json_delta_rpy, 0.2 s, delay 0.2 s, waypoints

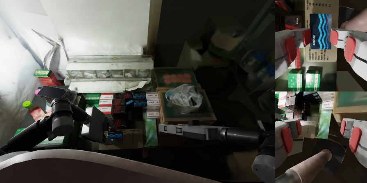R 351 -102 209, 28 51 -82, 32 -85 -42, 106. L 283 208 72, 9 -30 -95, -97 -24 -2, 44. Base. Head 12 54. Camera 79 17 878, 56 12 -82, 21 -98 0

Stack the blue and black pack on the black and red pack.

{"right": {"position": {"x": -0.3, "y": -0.1, "z": -0.4}, "rotation": {"roll": -0.2, "pitch": 0.1, "yaw": -0.2}}, "left": {"position": {"x": 0.3, "y": 1.2, "z": -3.7}, "rotation": {"roll": -0.1, "pitch": 0.1, "yaw": 0.0}, "grip": 1.00}}
